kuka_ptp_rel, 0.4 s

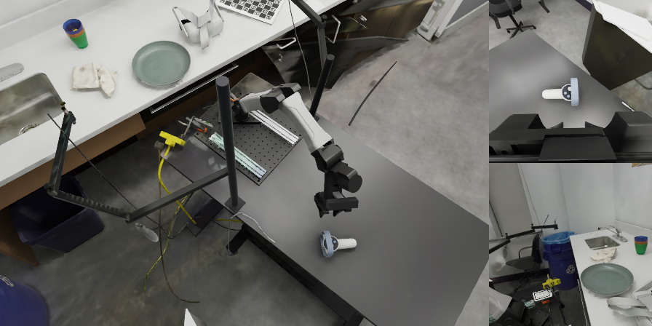R joints 36 129 111 -36 20 24, 465 290 27, 66 5 -75, 9 -100 1, 44. Camera 869 -22 1208, -45 2 -89, 2 100 2

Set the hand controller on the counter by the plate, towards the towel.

PTP_REL {A1 0.09, A2 0.22, A3 0.49, A4 -0.37, A5 0.33, A6 -0.11}
GRIP(43.6)
